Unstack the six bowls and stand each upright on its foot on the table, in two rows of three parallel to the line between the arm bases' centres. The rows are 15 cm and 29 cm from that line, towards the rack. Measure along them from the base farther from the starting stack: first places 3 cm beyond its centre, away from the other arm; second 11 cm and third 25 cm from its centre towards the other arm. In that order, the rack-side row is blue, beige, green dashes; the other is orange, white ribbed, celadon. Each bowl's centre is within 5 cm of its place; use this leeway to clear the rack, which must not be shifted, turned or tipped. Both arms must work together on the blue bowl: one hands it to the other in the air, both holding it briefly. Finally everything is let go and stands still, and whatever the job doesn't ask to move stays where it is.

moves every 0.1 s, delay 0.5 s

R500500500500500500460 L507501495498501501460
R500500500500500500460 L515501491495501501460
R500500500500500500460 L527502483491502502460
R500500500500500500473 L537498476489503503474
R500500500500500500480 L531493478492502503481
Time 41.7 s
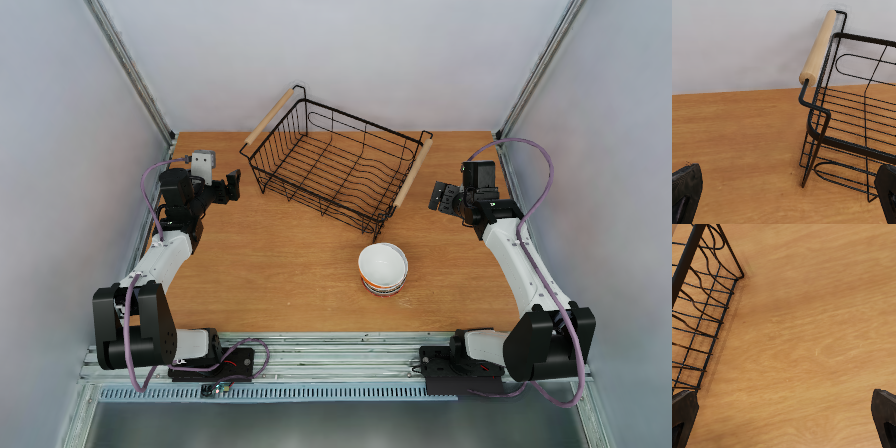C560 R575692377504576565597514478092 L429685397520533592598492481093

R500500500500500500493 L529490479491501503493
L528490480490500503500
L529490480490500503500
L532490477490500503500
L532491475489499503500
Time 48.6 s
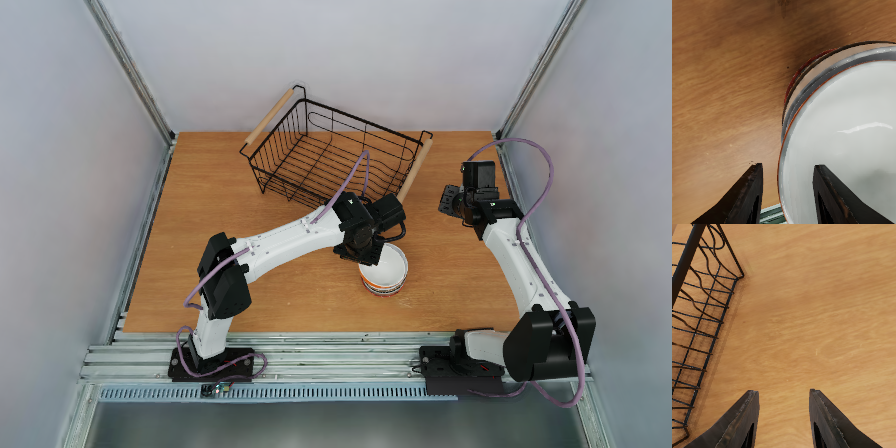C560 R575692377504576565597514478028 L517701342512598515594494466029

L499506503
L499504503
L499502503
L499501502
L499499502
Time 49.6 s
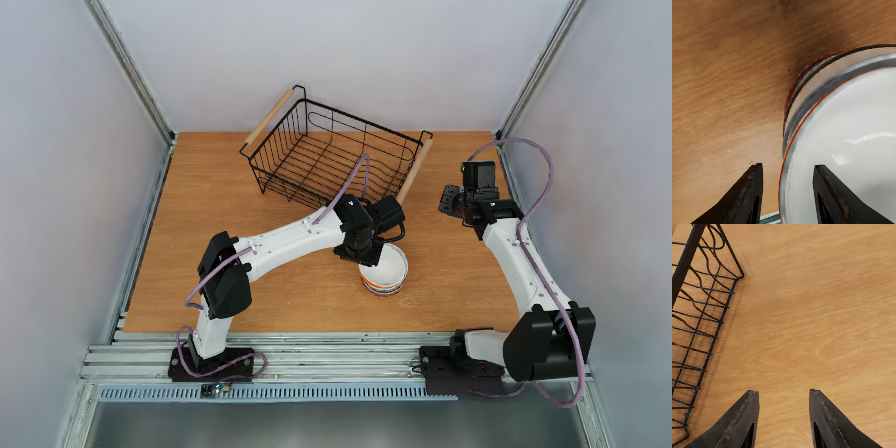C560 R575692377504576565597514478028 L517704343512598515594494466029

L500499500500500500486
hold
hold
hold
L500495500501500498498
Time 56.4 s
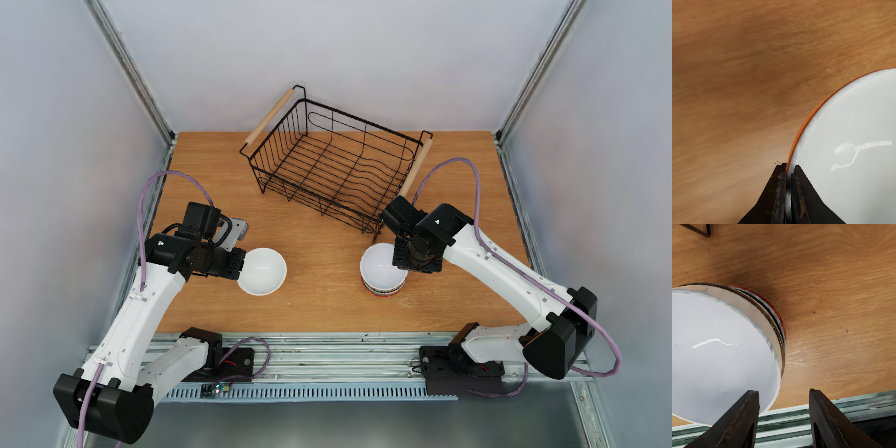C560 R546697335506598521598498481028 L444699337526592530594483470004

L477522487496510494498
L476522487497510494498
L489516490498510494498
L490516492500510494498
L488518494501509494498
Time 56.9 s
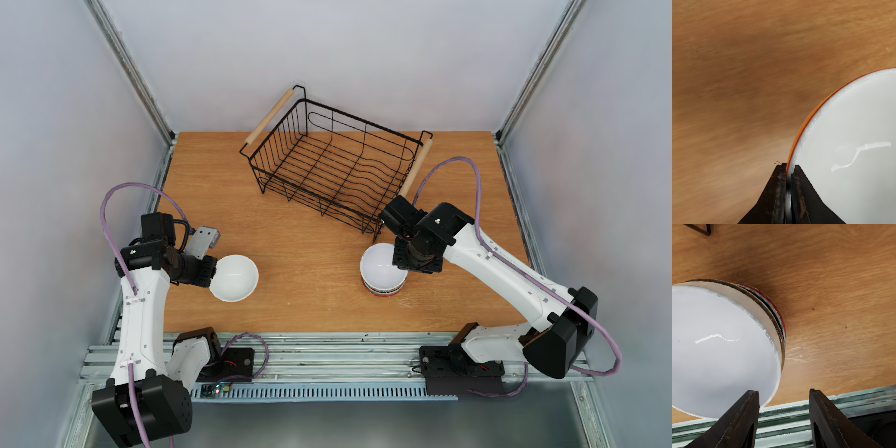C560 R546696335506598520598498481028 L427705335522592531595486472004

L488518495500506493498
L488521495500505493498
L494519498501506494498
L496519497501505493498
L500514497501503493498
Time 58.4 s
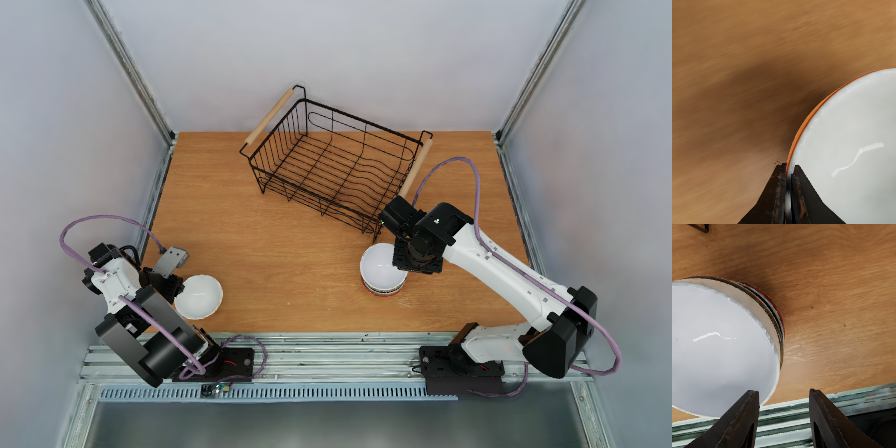C560 R546696334506598520598498481028 L403724331523594526592488464004

L515503496499500491498
L515504496499500491498
L515503496499500492498
L513503496498500493498
L510502496498500495498
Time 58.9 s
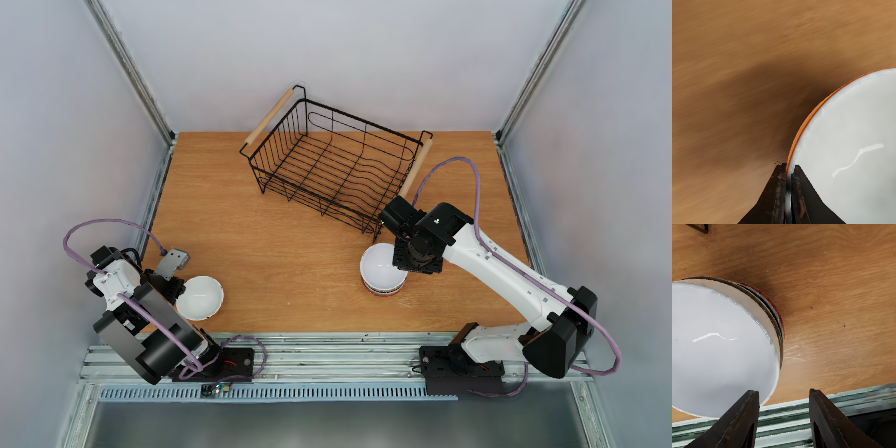C560 R546696334507598520598497480028 L403726332523593527592488464004

L507501496498500496498
L506500496498500497498
L506500496498500497498
L505500497
L503499498
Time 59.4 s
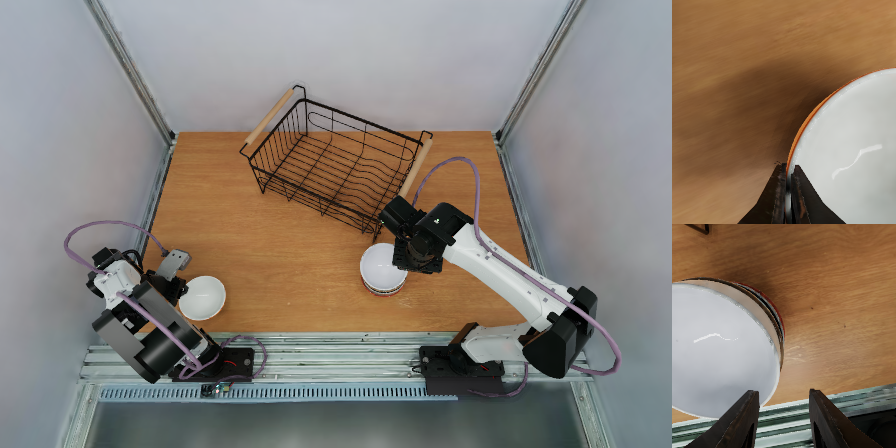C560 R546696334506598520598498480028 L405727332527592528592484464004

L502499499
hold
hold
L499499501
L499499501
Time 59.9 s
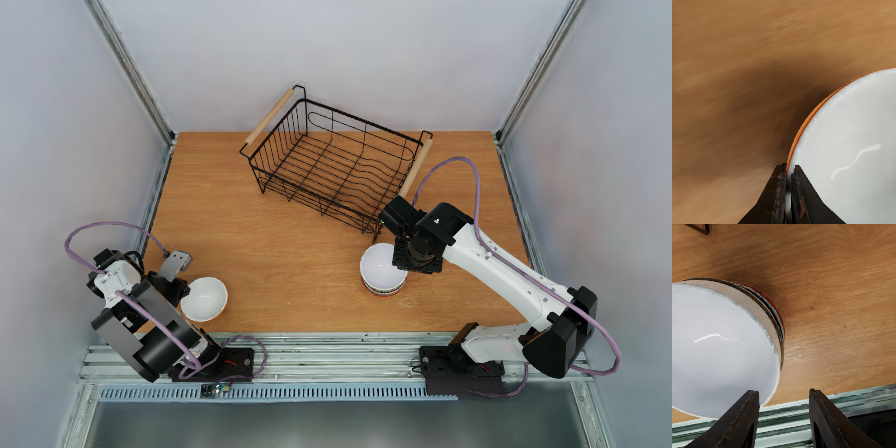C560 R546696335506598520598498480028 L406727331529592527591482464004

L499499501
L499499501
L499499501
L499499501
L499499501
L499499501
hold
L499499501
R499506500501499501500 L499499501501500501520
R497512500 L499499501501500501520
R497520500502499502500 L499499501501500501516
R499527499
R500526500 L496493498500500501506
R500522503 L494487496499500501506
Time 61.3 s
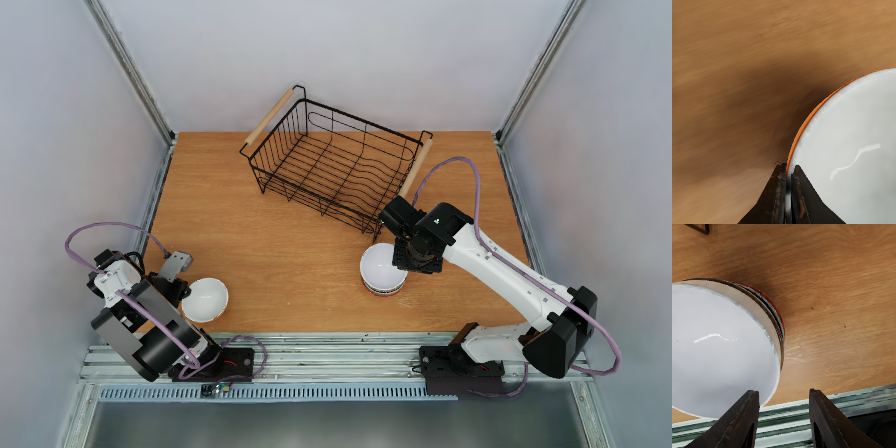C560 R546696335506598520598498480028 L406728330530592526591480464005

R500519504 L492478494498499501500
R502518503 L489472494497499501500
R503516502 L494477498492496500500
R503514501 L500485502488494499500
R504511500 L504493507483491498500
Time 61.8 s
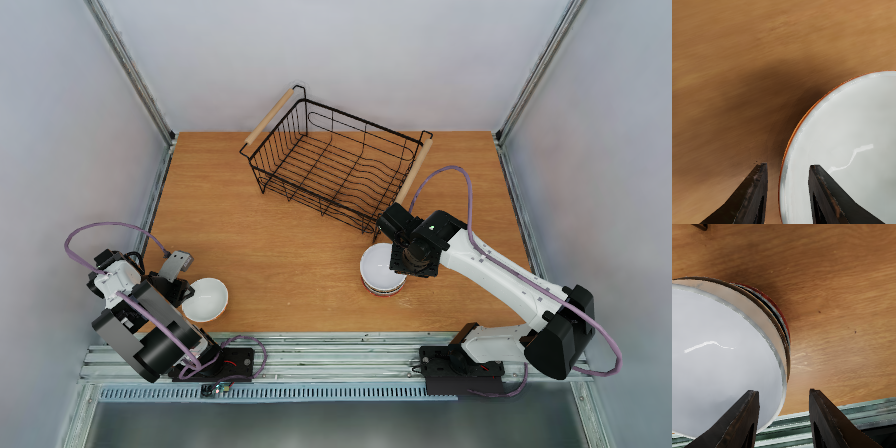C560 R545703335505598521598499481028 L407727330531591526591480464026

R505510499 L505497510479488498500
R505509498 L501498511479486498500
R506509497 L497498509480486500500
R506508497 L496499506483487501500
R506508497 L496500503485490501500
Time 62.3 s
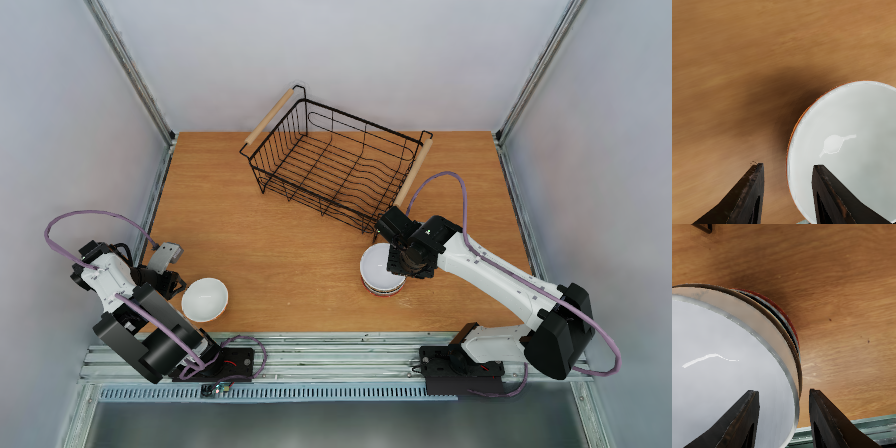C560 R543707337503597523598501481028 L404718332530592526593479468027

R505507497 L496500502487491502500
R503503498 L496500502487492502500
R501501498 L496500504488493502500
L497500504488493502500
L496501502490495502500
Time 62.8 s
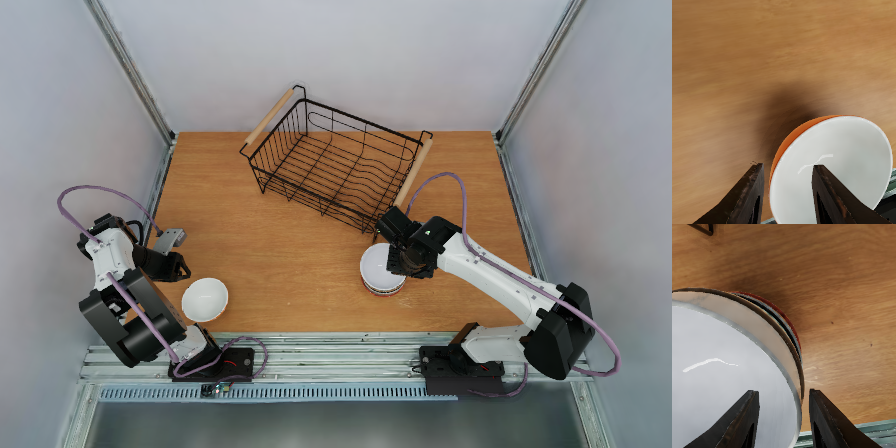C560 R544708337503597524598501481028 L407715338532594512594470483027

L496502499492497502500
L496502497494498503500
L496503497495499503500
L495503498495500503500
L495503498496501503500
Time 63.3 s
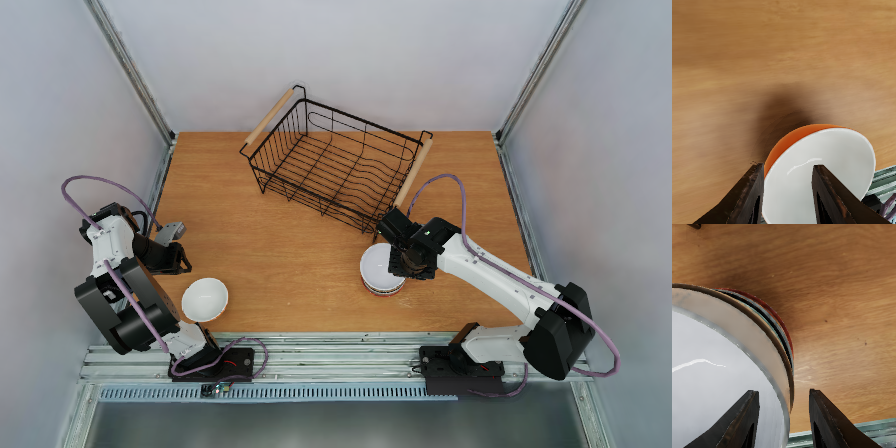C560 R545709337505597522598499482028 L407714340532594505595468495027

L496502498496501503500
L497502498498500502500
hold
hold
hold
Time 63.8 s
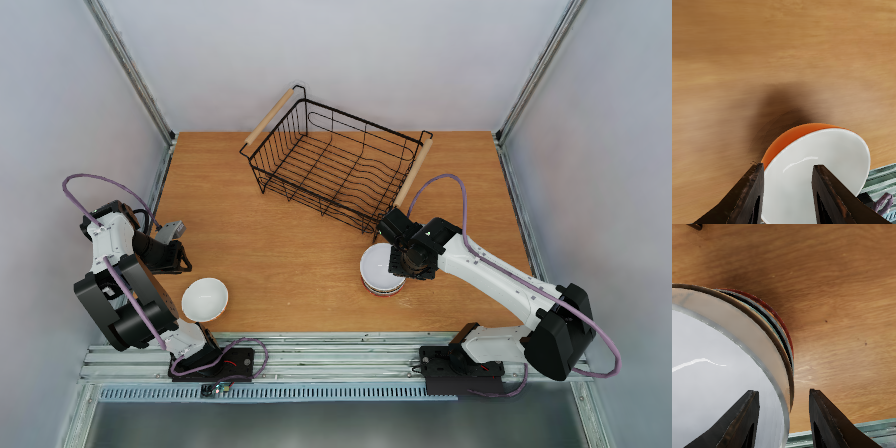C560 R545709336504597523598500482028 L407714340532595502595468498027

hold
hold
R500500500500500501472
R500500500500500500472
R500500500500500500486
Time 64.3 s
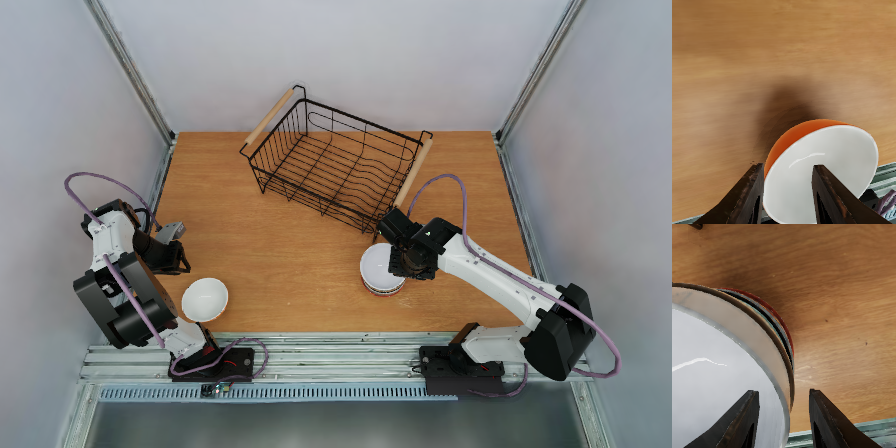C560 R545709336504597523598500482028 L406715340530595500595470499027

R499499502
R499498503
R499498503
R499493502499500502497
R498488502496500504497
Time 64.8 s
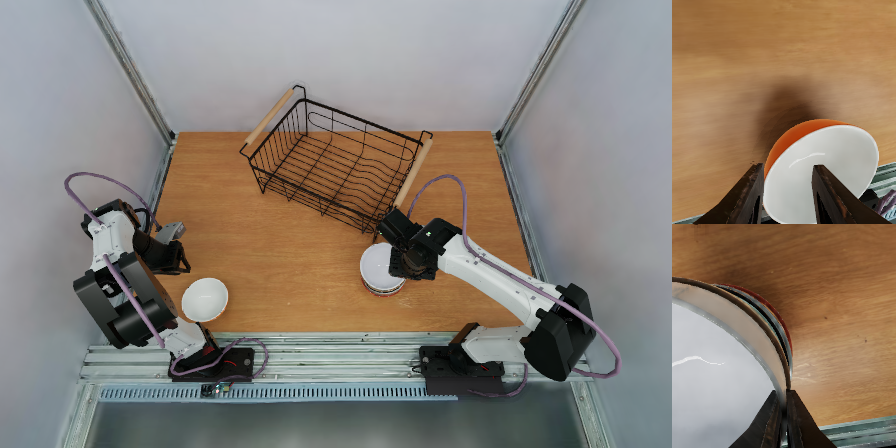C560 R545709336504598521598500482004 L406715340530595500595470499027

R498482501493500506497
R497475501491499507497
R496474500489499508497
R496475497488498508497
R496477494487497508497
R495477493486496508497
R495483493489496507497
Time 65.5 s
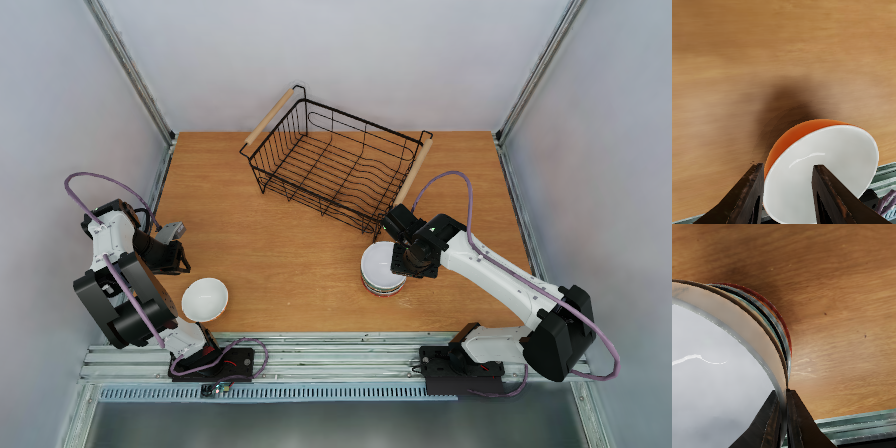C560 R545707336501598518598503480004 L406715340530595500595470499027

R494489494493496505497
R495495493495497503497
R495496495497497502497
R494496498498498502497
R494496499499498503497
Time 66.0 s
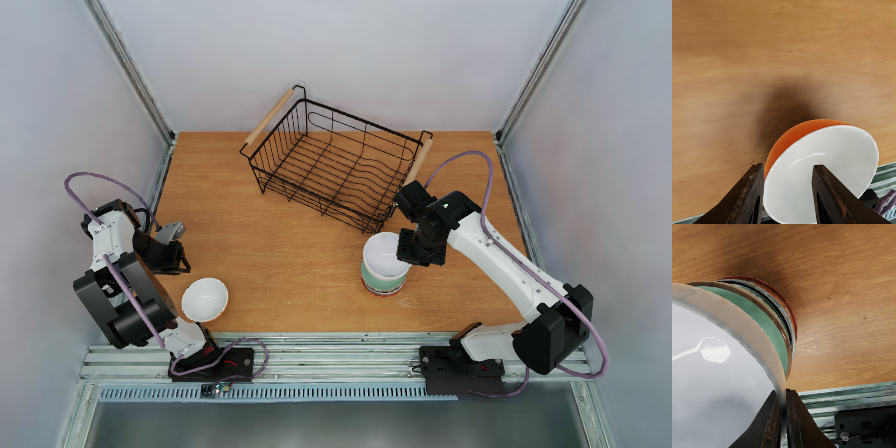C560 R546698337493600507597508478004 L406715340530595500595470499027

R494496500499498502497
R496497500
R497498500
hold
hold
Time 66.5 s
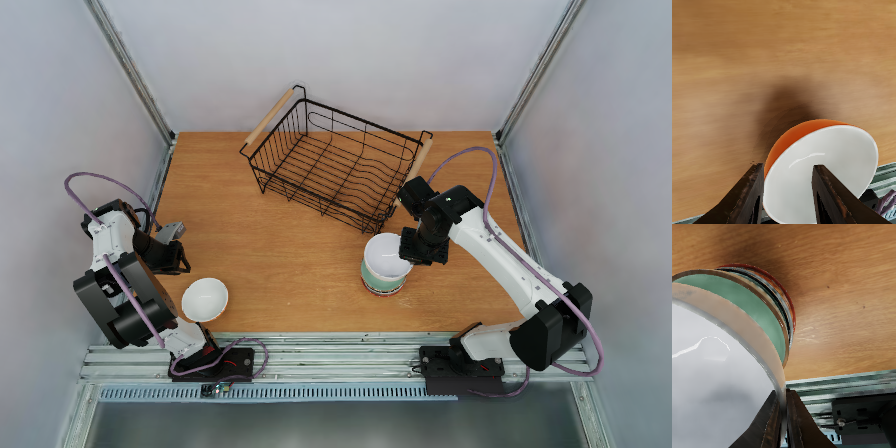C560 R546697336491600502597509479004 L406715340530595500595470499027

hold
hold
hold
hold
R493498499
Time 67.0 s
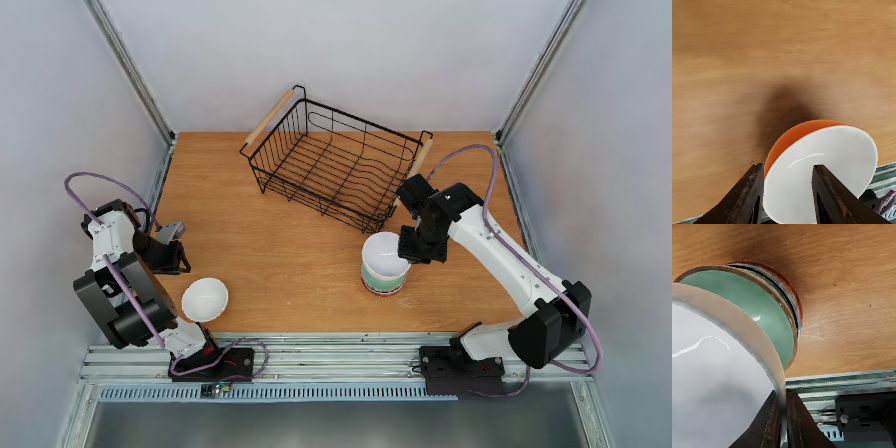C560 R545696336490599501597510480004 L406715340530595500595470499027

R485496497
R472494494
R464493492
R470495494500505500497
R469498494500507500497
R468500495500508500497
R460501494500507500497
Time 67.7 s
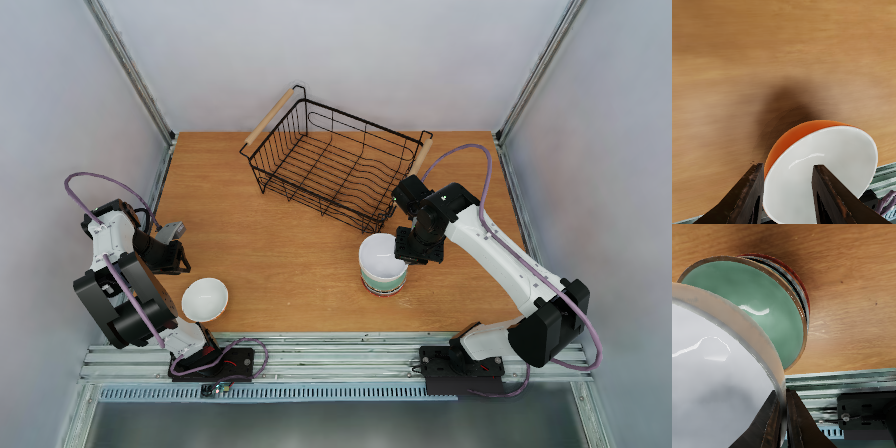C560 R542695335489599501598511483004 L406715340530595500595470499027

R471501498501506500497
R471504500502507500497
R469506501502507500497
R459507500503506501497
R467506502503505501497
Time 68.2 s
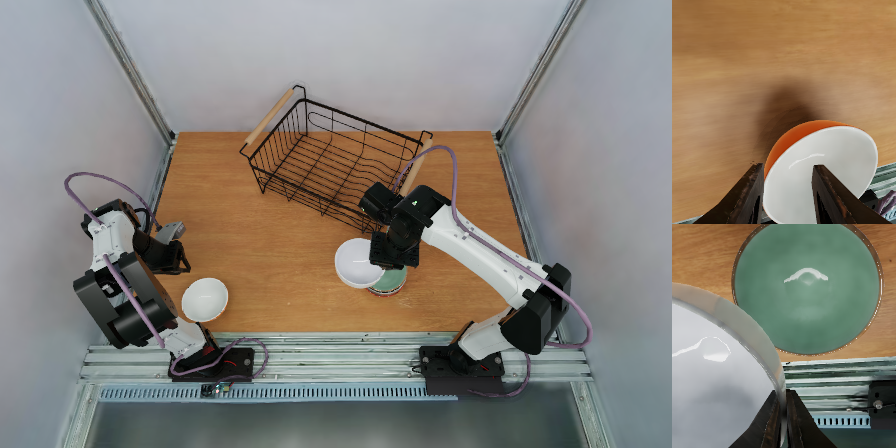C560 R527694331489599499598511486004 L406715340530595500595470499027

R468508503503506502497
R467508503503507502497
R459510502504506502497
R467509503504505501497
R467511503504505501497
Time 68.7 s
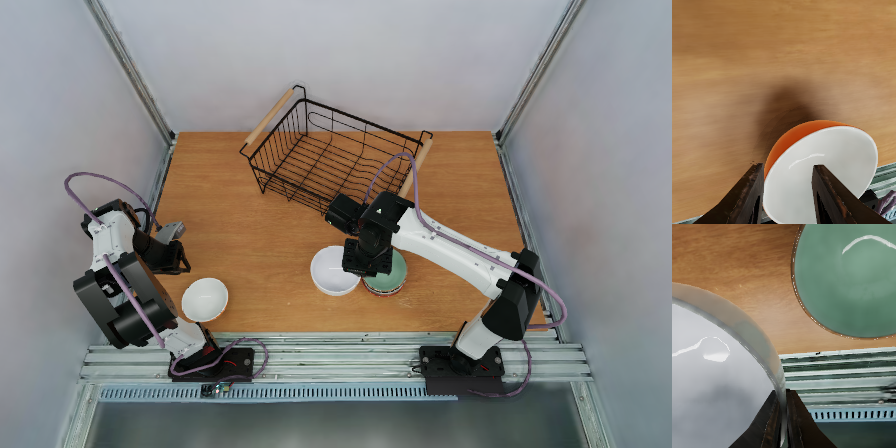C560 R514696327490600497599509485004 L406715340530595500595470499027

R467511504504505501497
R459513503504505502497
R468511503504505502497
R468513503503505502497
R468512504504505502497
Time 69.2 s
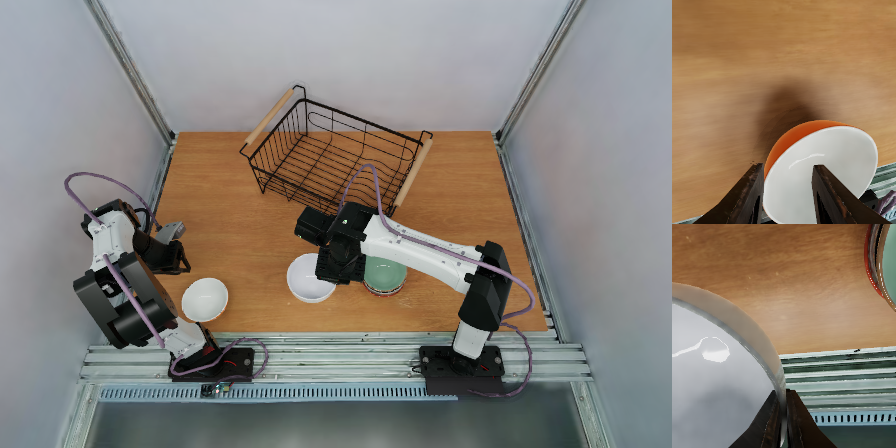C560 R501700325491600497598509484004 L406715340530595500595470499027

R460514504504505502497
R457520501504504502497
R458523500503504501497
R466519502503504501497
R471517505504505502497
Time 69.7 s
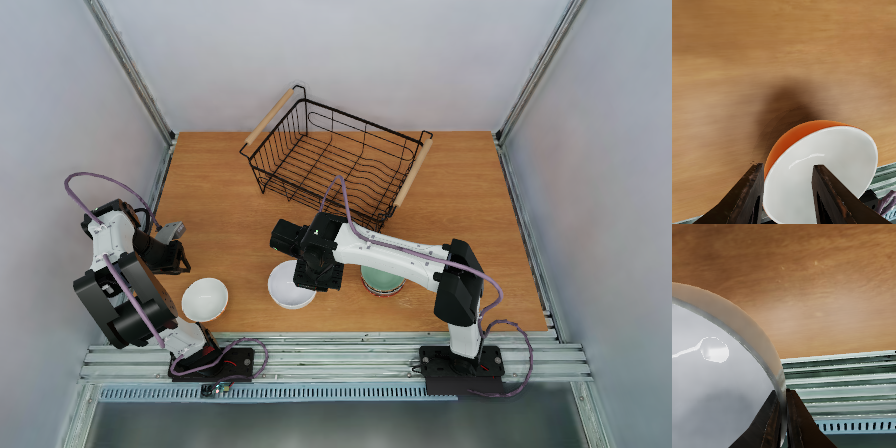C560 R489706323491600497598508484004 L406715340530595500595470499027

R478516505504505502497
R482514506504505502497
R485511506504504502497
R488510507504504502497
R492509508504503502497
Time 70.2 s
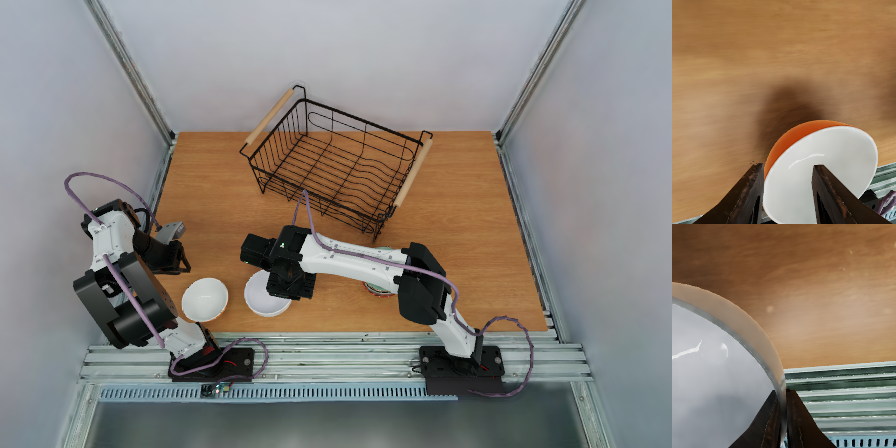C560 R474714321491600497598508484004 L406715340530595500595470499027

R493508508504503502497
R495509508504503502497
R497511507504503501497
R499513506503503500497
R501516505503503499497
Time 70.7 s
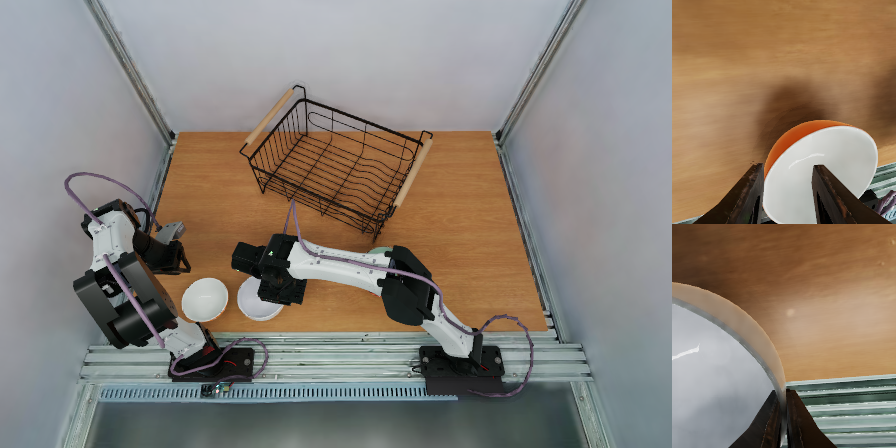C560 R469720320491600497598508483004 L406715340530595500595470499027

R502516505503503499497
R503514505503503498497
R503511505503503499497
R502508505503503499497
R502507505503503499497
